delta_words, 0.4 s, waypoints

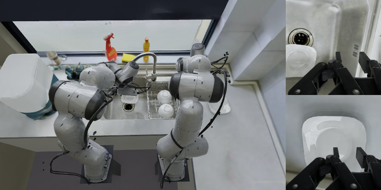R 415 1086 723, 23 97 1, -97 23 -4, 39. L -177 1103 578, -38 92 -9, -91 -39 -12, 40. Camera 1421, 1 89 46, 100 -1 0

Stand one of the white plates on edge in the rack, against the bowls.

R left 65 down 39 away 25 tipaway 1 ccw 1 tipright 21 L left 136 down 15 away 48 ccw 2 tipleft 8 open 1
